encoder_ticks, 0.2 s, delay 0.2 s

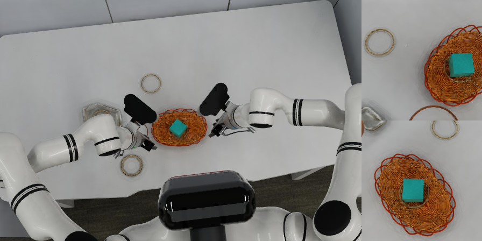R joints 57 81 -155 -95 61 53 31, 334 -100 132, 20 20 -96, 73 -69 1, 8. L joints -56 -78 153 102 -56 -54 -34, 313 121 136, 20 -20 -96, -70 -71 1, 3. Camera 17 49 1366, 27 -3 -96, -12 -99 0
2702,2974,289,972,2741,2650,2399,8,1416,1155,3789,3207,1408,1433,1658,3

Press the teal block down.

2665,2921,312,901,2734,2671,2399,7,1403,1121,3793,3187,1424,1419,1637,0
